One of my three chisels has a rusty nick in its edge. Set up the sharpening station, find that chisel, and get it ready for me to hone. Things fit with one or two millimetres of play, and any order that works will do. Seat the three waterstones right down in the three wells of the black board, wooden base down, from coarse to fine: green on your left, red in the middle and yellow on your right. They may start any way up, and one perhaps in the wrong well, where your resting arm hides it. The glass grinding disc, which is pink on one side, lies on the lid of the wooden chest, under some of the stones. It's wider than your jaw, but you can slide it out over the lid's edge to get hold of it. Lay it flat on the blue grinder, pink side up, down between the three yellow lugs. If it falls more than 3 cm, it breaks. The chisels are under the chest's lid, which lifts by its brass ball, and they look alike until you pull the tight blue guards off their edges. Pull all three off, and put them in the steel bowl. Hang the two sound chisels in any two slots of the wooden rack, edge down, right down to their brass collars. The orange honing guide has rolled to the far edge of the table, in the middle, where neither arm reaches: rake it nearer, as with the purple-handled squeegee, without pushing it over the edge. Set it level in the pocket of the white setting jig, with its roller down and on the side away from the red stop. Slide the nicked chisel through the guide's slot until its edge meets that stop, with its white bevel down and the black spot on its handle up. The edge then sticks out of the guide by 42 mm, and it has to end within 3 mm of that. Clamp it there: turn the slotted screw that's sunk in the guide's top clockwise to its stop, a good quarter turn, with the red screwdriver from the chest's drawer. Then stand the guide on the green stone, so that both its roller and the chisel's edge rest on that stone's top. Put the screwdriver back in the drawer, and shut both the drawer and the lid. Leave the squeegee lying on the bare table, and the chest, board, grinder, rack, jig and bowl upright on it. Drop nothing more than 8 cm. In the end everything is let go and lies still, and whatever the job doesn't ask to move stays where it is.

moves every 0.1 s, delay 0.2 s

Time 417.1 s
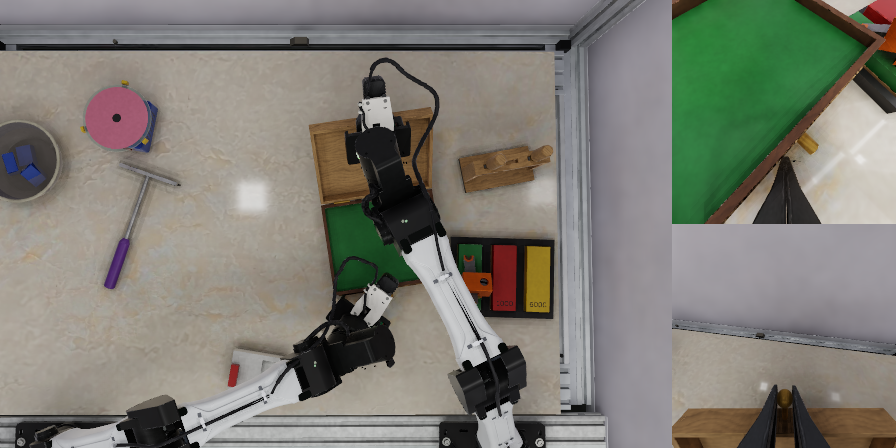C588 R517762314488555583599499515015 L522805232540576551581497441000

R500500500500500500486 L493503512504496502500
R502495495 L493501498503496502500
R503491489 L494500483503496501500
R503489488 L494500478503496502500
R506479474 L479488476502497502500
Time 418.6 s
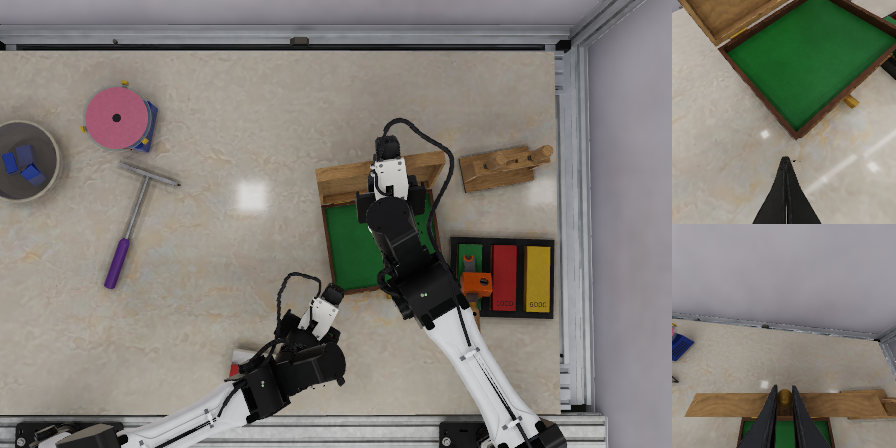C588 R521748287488553584599499515015 L494793229532575558586503449000

R510508446495500499490 L470466480497506497500
R510513447495500499490 L469468479496506498500
R510515448495500499490 L470472478496507499500
R510520450494500498490 L480481477495508500500
R509524452494501498490 L489492477494508501500
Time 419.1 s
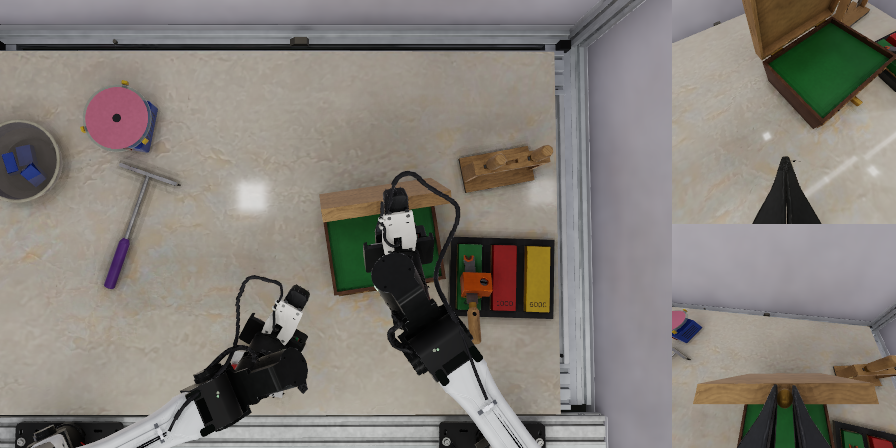C588 R524749268488554583599499515015 L482780230533572561587502451000

R509526454493501498490 L498501476493508502500
R509532456493501498490 L500506476493508502500
R509535458492501498490 L500506476493508502500
R509538459492501498490 L501505476493508502500
R508541463491501498490 L501503478494507501500
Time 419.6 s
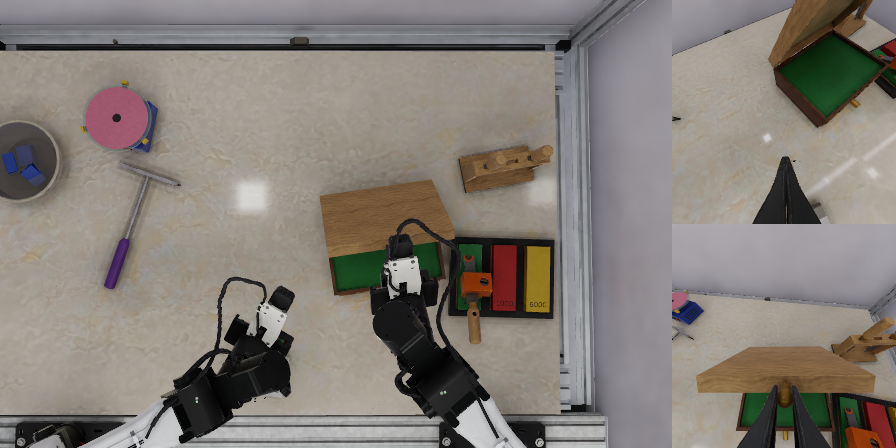C588 R526756252488557581599499515015 L479778230534572561587502450000

R508544466491501498490 L502498484496505500500
R507543470492501498490 L503496488498504499500
R506547473492501498490 L504498493
R506549476492501497490 L502500497
R505543482493501498490
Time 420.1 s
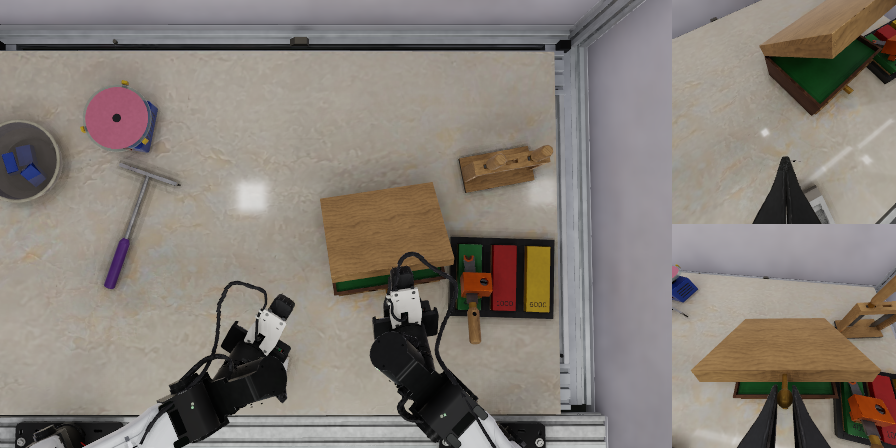C588 R528770240488562577599499515015 L478778225536575555584500445000

R504539487494501498490 L500501501
R503533491495501498490 L500501502
R502531493496500498490
R502526495497500499490
R502521497
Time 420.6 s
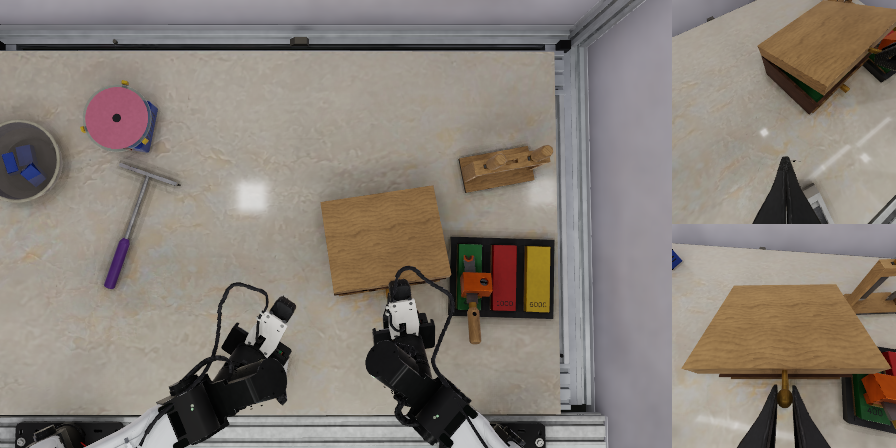C588 R529784234489568572599499516015 L479778225536575555584499445000

R501516499499500499490
R501514499
R501513499498501498490
R501511500
R501511500
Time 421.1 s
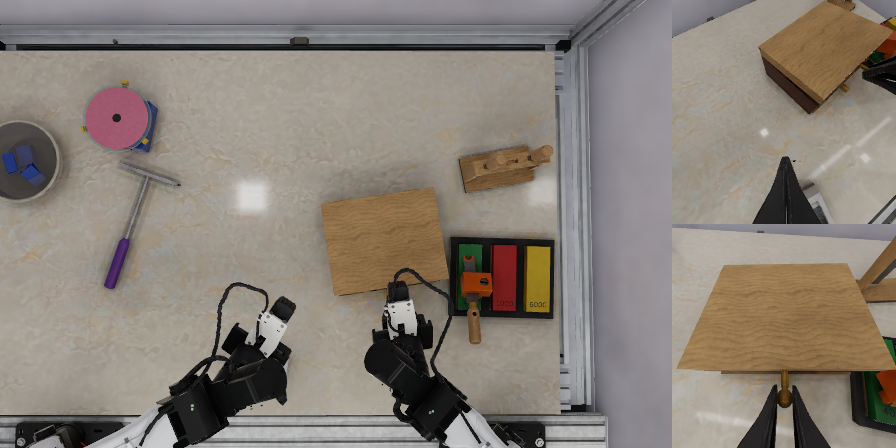C588 R529790232489569571599499516015 L479778225536575555584499445000

R502511501
R502509501
R502506501
R501503501
R501503501
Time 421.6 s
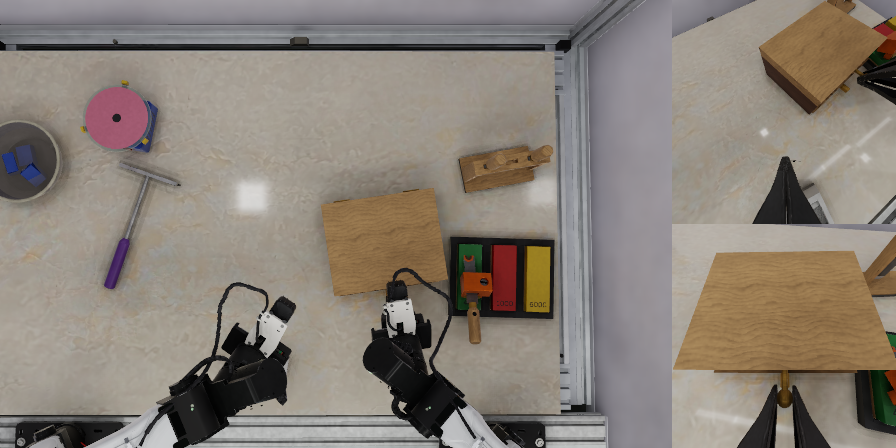C588 R529793232490570570599499516015 L479778225536575555584500445000

R502503501
R502503501
R502503501
R502503501
R502503501
R502503501500501499521
R502504501500501499521
R502503501500501499520
R502504500
R503504499
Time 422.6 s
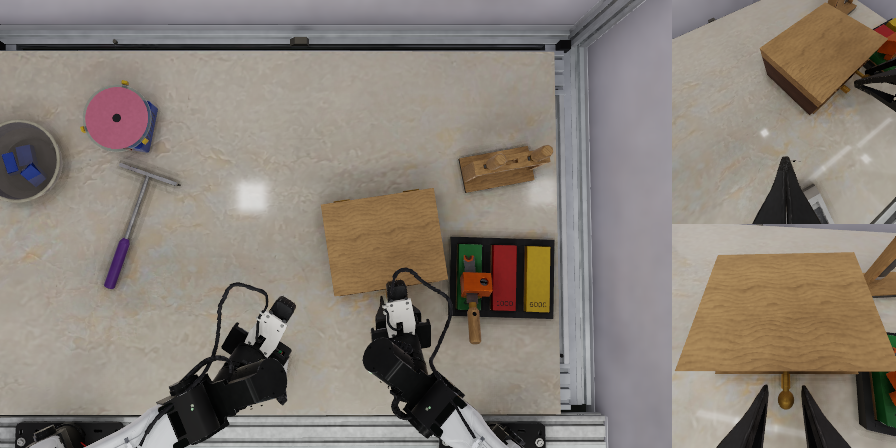C588 R529793232489570571599500516034 L479778225536575555584500445000

R503502500
R502501500
R503488488
R504475476500499500500
R506461469
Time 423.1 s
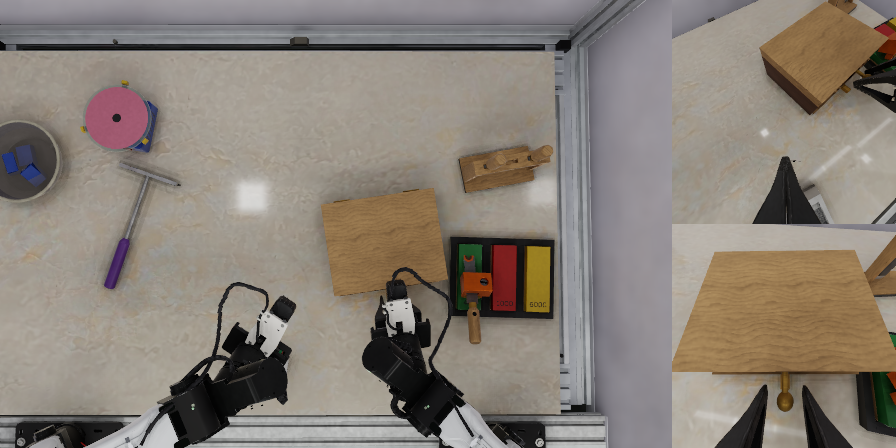C588 R529794232490570571599498515035 L479778225536575555584500445000

R505451466
R507449468
R510453469497503498500
R512471476496503496500
R513486484496503496500
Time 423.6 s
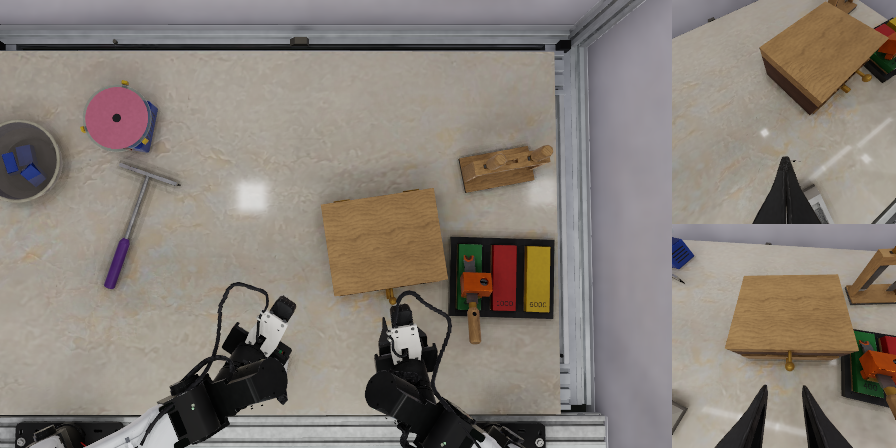C588 R528776222486567572598501518035 L479778225536575555584500445000

R513499491497503496500
R509500494498502497500
R505498496
R503497496
R501496497
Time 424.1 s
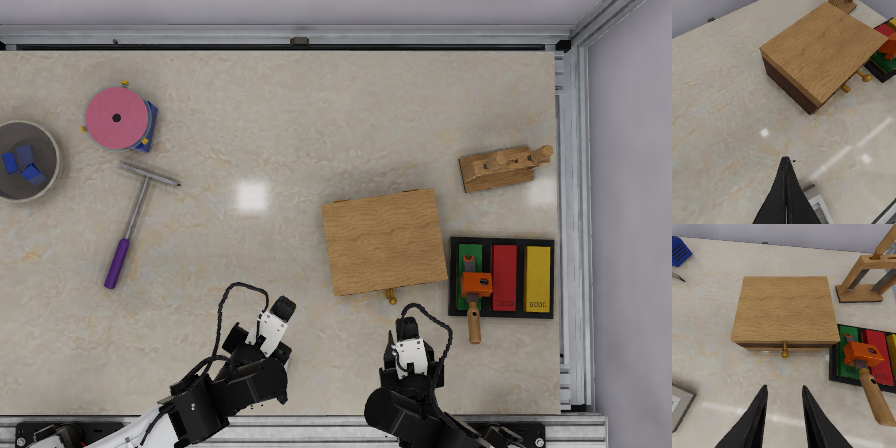C588 R531774219490570571599498516035 L479778225536575555584500445000

R500495498
R499495500
R498496501
R498498501
hold
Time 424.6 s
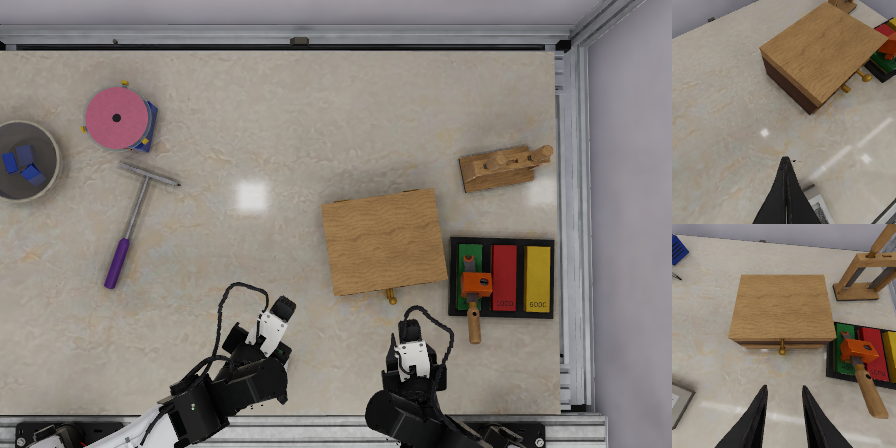C588 R532773218491570571599498515035 L479778225536575555584500445000

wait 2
L500500500500500500540
L500500500500500500540
L500500500500500500540
L500500500500500500521
L500500500500500500517
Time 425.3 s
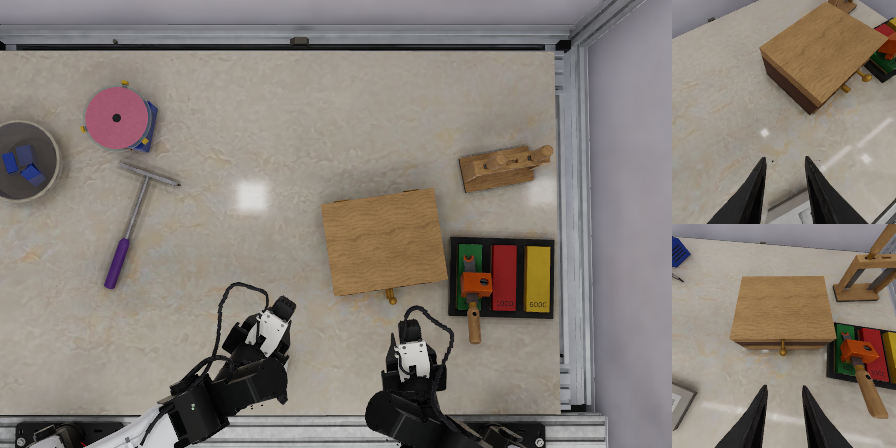C588 R532772218490570571599498515035 L479778225536575555584500445042

L500500500500500500508
hold
hold
hold
hold
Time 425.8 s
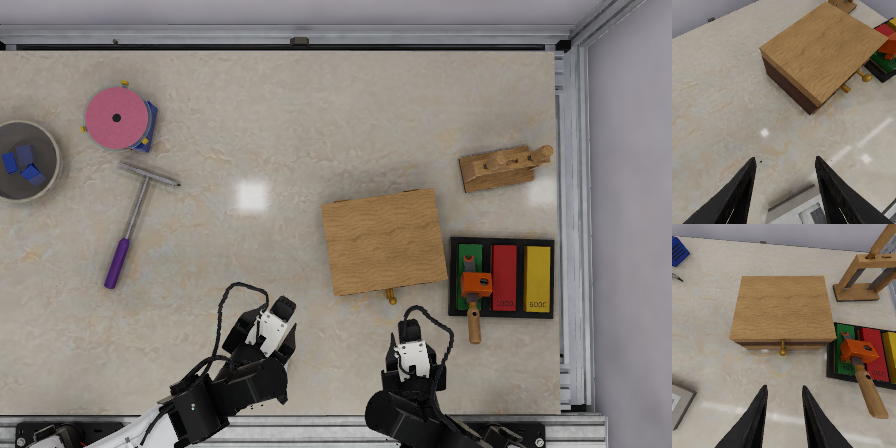C588 R532773218491570571599498515035 L479778225536575555584500445059

hold
hold
hold
hold
hold
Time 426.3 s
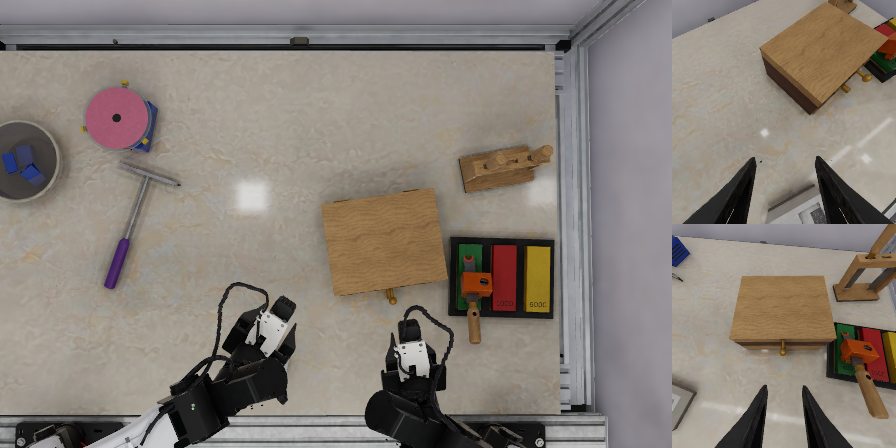C588 R532773218490570571599498515035 L479778225536575555584500445059

hold
hold
hold
hold
hold
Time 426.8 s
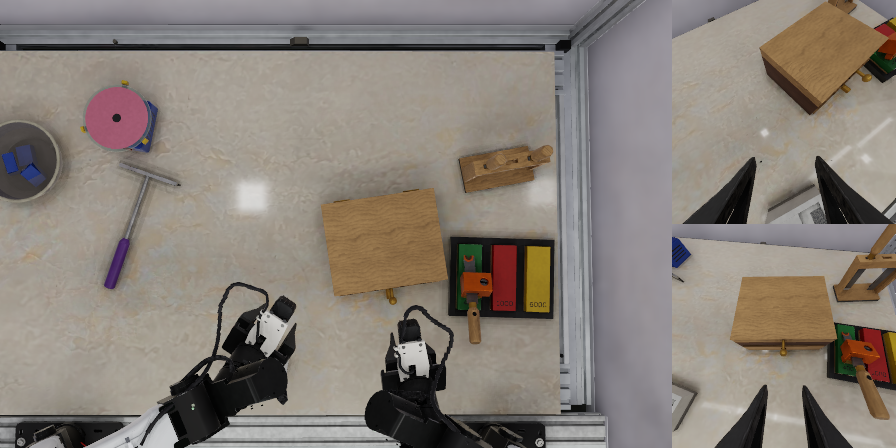C588 R531772218490570571599498515035 L479778225536575555584500445059

done
